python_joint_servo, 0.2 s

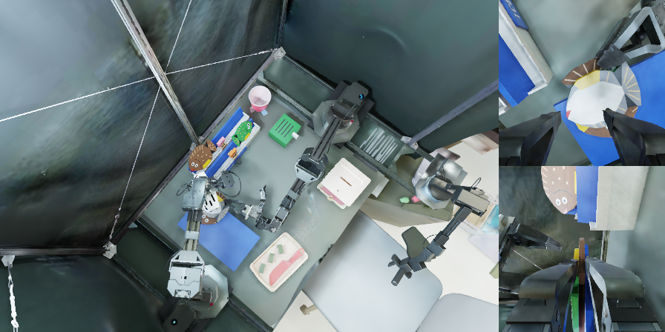R joints 6 62 -33 -91 90 -149, 150 121 91, 99 14 0, 0 1 -100, 7. L joints 35 9 7 -3 79 61, 208 159 141, -9 5 -99, -89 44 10, 50. Camera -40 195 1511, 14 -17 -97, -78 -62 -1
right.servo_j([0.105, 1.090, -0.579, -1.588, 1.564, -2.600])
right.gripper.move(0.007)
left.servo_j([0.609, 0.163, 0.118, -0.050, 1.372, 1.064])
left.gripper.move(0.050)

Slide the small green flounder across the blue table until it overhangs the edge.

right.servo_j([0.105, 1.092, -0.575, -1.583, 1.558, -2.596])
right.gripper.move(0.000)
left.servo_j([0.614, 0.163, 0.141, -0.047, 1.351, 1.068])
left.gripper.move(0.051)
